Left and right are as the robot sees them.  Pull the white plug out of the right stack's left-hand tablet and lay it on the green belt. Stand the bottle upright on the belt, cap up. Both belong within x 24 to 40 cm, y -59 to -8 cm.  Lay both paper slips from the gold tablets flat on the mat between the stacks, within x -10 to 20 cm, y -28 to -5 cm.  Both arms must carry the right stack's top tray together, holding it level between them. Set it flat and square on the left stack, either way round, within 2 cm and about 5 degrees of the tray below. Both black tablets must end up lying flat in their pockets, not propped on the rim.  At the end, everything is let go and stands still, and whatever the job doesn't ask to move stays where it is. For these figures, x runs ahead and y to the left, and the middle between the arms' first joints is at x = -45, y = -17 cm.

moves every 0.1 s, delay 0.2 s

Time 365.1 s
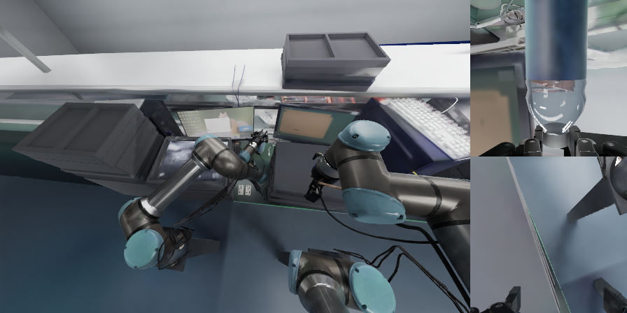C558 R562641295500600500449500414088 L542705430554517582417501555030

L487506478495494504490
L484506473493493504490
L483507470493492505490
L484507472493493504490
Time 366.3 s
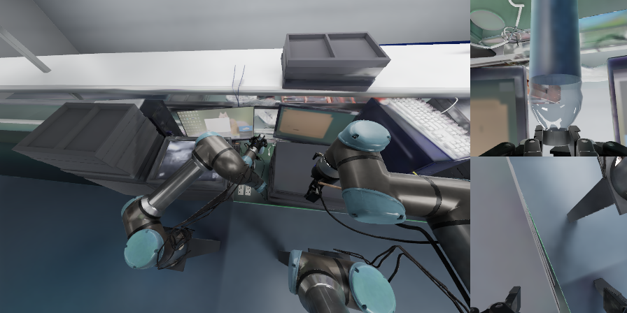C558 R562641295500600500449500414088 L536706420544526586411501545030

L499504498
L499504498
L499504498
L499504498
L499504499
L499504499
L499504499
L499504499
L499502499
L499500499
L499500499499501501525
L499500499499501501525
L499500499499501501525
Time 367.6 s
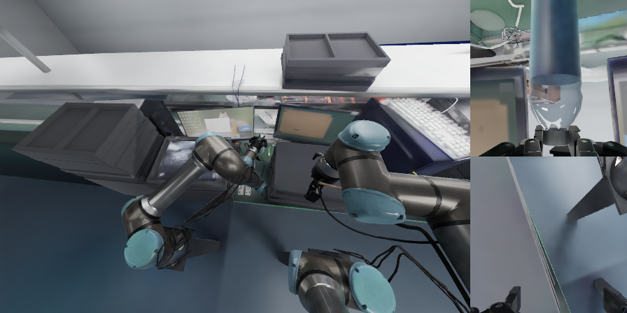C558 R562641295500600500449500414088 L536706420544526586411501545030

L499500499499500501525
L499499499499500500522
L500498499500500500506
hold
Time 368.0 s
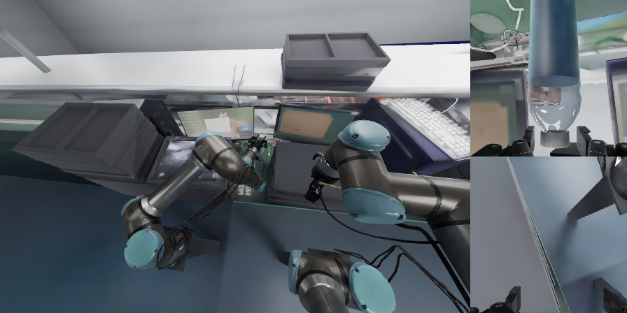C558 R562641295500600500449500414088 L536707419544527586411500546055

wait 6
L499496499
L498491497
L497480492500500500508
L497470487500500500508
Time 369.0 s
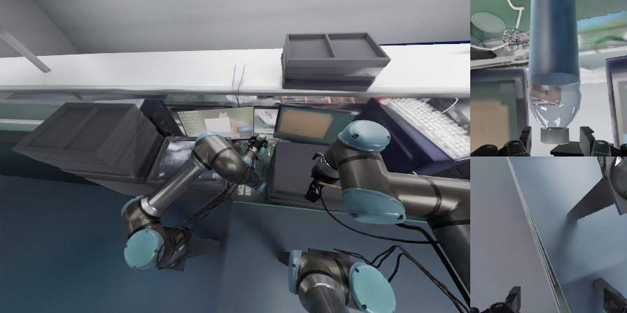C558 R562641295500600500449500414088 L535706419544527586411501545055

L498460482500500500527
L500453477500500500527
L501457479500500500528
L502464482499500500525
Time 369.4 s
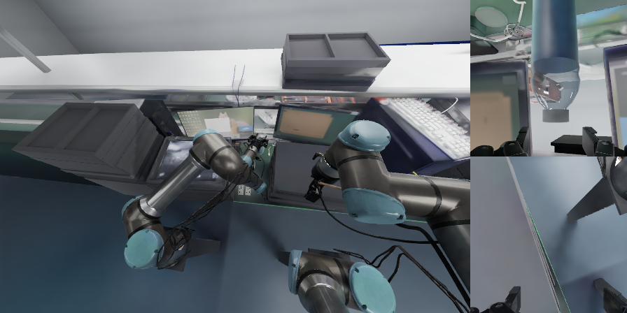C558 R562641295500600500449500414088 L535698416544527586411500546063

L501476488499500500515
L501486492499500500507
L500492496
L500497498
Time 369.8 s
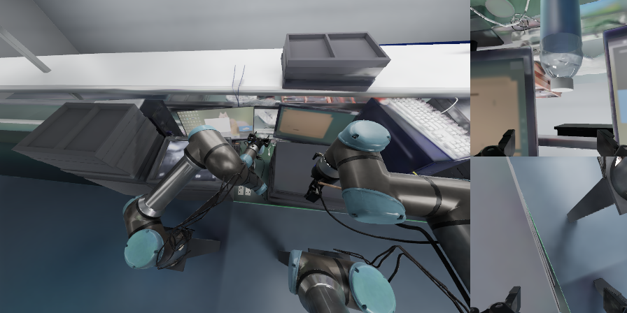C558 R562641295500600500449500414088 L535690412544527586411501546088

hold
hold
hold
hold
